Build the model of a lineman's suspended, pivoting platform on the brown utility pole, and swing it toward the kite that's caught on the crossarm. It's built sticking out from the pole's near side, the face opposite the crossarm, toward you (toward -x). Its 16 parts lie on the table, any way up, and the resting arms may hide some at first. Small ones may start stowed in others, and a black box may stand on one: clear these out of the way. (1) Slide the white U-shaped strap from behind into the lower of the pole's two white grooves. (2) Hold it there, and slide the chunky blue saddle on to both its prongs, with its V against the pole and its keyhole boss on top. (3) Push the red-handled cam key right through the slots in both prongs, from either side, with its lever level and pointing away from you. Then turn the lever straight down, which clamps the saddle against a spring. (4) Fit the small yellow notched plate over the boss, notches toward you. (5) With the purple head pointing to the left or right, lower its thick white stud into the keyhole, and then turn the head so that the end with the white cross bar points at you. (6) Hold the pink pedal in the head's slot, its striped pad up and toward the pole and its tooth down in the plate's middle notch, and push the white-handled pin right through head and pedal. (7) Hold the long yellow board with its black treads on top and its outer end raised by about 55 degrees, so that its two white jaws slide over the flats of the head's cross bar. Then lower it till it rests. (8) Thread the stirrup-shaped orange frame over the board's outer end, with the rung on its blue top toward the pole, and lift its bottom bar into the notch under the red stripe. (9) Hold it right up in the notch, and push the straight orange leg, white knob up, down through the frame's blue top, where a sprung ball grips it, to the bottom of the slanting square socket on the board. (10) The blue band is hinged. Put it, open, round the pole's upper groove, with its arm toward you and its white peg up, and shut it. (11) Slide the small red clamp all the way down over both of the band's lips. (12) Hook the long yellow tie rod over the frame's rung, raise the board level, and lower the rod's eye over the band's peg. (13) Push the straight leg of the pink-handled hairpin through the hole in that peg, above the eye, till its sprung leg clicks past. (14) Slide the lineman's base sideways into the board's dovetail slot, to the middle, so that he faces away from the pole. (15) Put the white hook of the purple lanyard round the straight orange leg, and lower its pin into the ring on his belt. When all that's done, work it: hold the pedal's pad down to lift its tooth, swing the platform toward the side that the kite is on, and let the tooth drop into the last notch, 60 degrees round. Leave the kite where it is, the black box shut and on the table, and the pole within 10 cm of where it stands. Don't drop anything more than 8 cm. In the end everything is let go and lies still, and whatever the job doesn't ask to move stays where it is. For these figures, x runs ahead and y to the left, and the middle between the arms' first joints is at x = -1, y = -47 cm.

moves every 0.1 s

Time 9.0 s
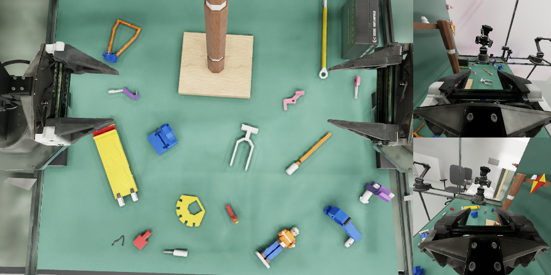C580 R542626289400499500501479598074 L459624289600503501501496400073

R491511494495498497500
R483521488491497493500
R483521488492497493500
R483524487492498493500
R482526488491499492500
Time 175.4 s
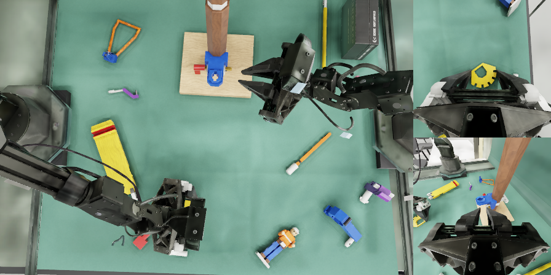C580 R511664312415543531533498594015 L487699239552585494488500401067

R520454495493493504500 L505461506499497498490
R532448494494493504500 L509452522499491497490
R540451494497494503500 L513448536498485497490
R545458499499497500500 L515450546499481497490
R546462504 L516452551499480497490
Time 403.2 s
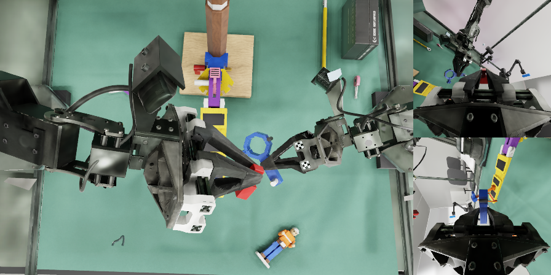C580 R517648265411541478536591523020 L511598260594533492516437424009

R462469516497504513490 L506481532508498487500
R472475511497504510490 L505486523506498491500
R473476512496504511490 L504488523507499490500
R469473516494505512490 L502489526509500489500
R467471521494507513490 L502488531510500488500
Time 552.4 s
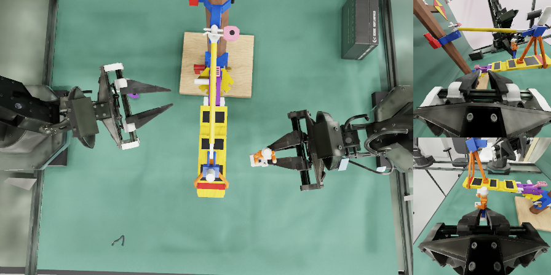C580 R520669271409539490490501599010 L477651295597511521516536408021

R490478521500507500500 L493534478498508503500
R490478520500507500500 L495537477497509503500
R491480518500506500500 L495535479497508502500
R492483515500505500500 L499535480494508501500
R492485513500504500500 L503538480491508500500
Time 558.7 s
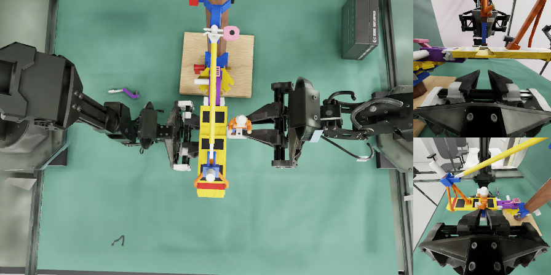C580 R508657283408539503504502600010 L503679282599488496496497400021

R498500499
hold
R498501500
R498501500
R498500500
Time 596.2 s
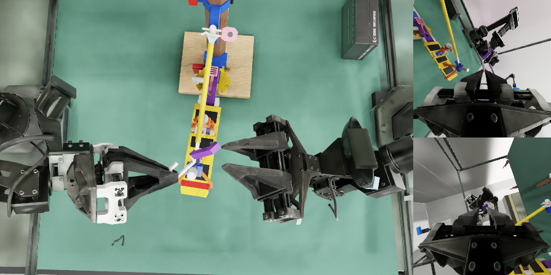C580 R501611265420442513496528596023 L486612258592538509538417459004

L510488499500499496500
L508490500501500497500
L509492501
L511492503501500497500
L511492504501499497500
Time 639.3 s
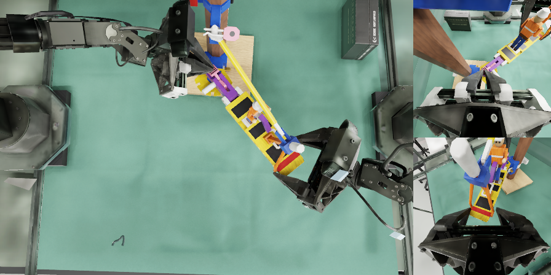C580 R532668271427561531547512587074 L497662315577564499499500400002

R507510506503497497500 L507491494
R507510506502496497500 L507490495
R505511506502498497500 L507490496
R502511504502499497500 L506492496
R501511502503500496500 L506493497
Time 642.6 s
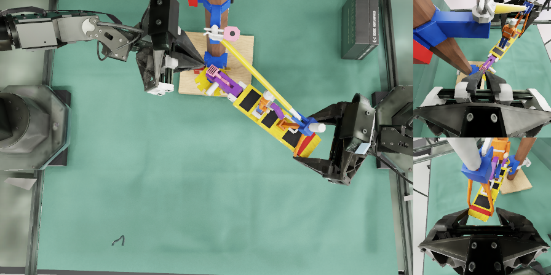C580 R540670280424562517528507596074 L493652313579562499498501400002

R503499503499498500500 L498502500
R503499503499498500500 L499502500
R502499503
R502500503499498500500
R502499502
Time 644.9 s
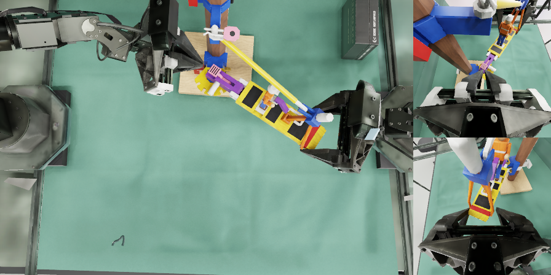C580 R543670283423562510519508598074 L492653314578562499498500400002

hold
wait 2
R500500497 L492493500
R501499495 L484487500
R501498494 L479481501500500499540
R501498491 L478479501500499499540
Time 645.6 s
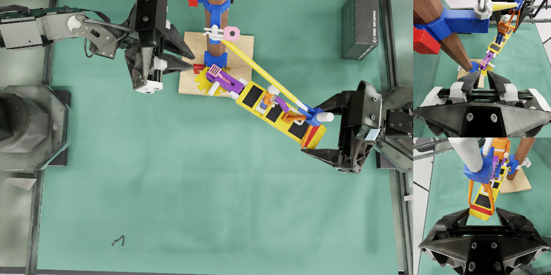C580 R544670283423563511521508597074 L487649313578563498498500400024

R505493491500498501500 L477479501500499500540
R509489492 L477480500500500500540
R512486493 L477480501500500500527
R515487494 L477481501500499500512
R515486494 L485488501
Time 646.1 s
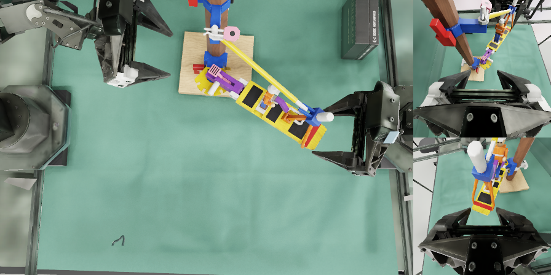C580 R548665282422562511520508598074 L478641314578563499498501400073

R513485494 L493495500
R510483494 L498499501
R507479494
R502482494
R501483494
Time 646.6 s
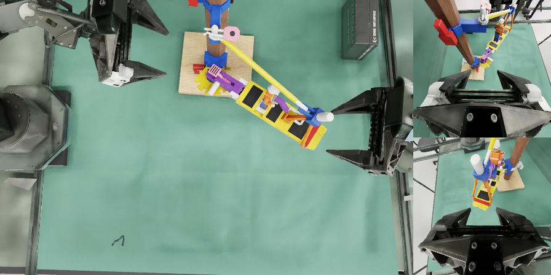C580 R553660282423563511520507598074 L477640314578563499498501400073

R500483494
R501482493
R500486494
R499487494
R499487494
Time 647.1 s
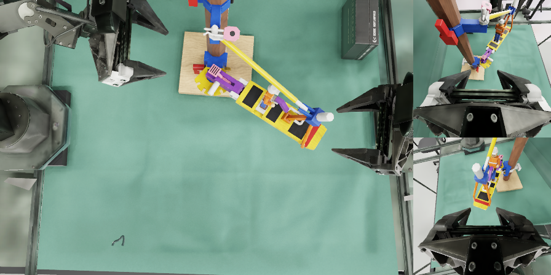C580 R554657282423563511521507598074 L477640314578563499498501400073

R499486494
R499485494
R499486495
R499489494
R498492494
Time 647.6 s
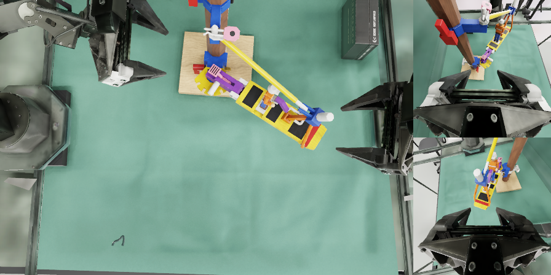C580 R555654282424563511521508598074 L477640314578563499498501400073

R497493494
R497493494
R497493494
R497493494
R497495496
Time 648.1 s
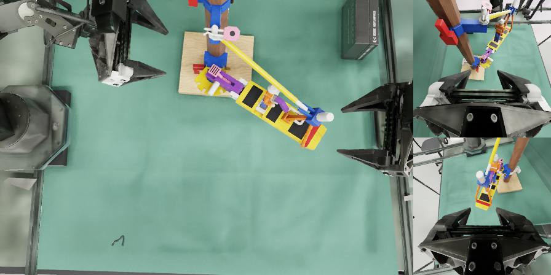C580 R555652281423563510520508598074 L477640314578563499498501400073

R498498498
R498499499
hold
hold
hold
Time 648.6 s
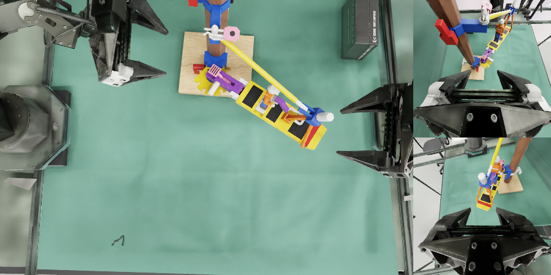C580 R554652280422562509519509598074 L477640314578563499498501400073

hold
hold
hold
hold
hold
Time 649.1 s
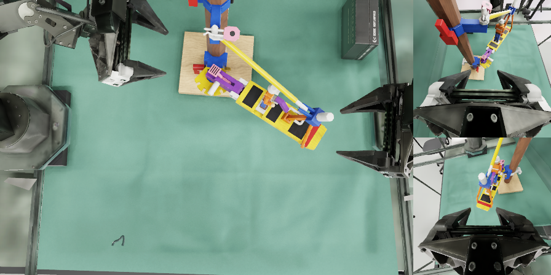C580 R554652280423562509519508598074 L477640314578563499498501400073

hold
hold
hold
hold
hold
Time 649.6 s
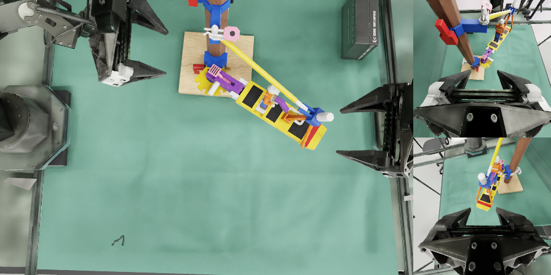C580 R554652280423562510519508598074 L477640314578563499498501400073

done
